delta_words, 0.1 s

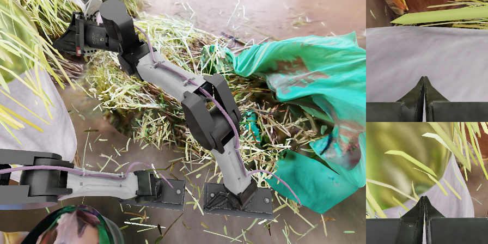R -346 352 417, -98 -15 15, 2 64 77, 0. L -640 477 172, -46 21 86, 14 -94 31, 0. Camera 842, -4 89 45, 100 4 0

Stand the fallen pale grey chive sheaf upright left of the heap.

R up 2 tipaway 0 L right 7 away 14 tipaway 5 cw 6 tipright 2
